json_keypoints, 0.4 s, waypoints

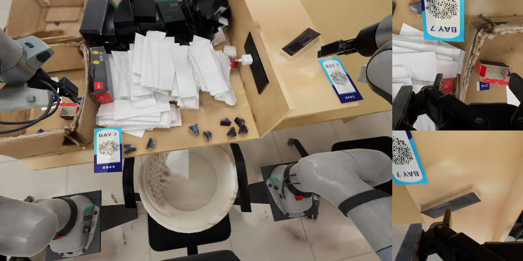R 349 -507 395, 48 -1 -87, -1 100 -2, 88. L 339 362 286, 2 1 -100, -2 100 1, 88. Camera -12 0 852, 33 -9 -94, -15 -99 5
{"right": {"points": [290.6, -505.5, 500.1, 349.0, -561.1, 396.2, 348.3, -453.2, 394.1]}, "left": {"points": [336.7, 360.4, 405.8, 338.4, 415.6, 286.4, 340.2, 307.7, 285.3]}}

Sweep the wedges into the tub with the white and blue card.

{"left": {"points": [315.2, 190.2, 306.5, 292.9, 294.5, 229.4, 289.4, 199.8, 177.8]}}
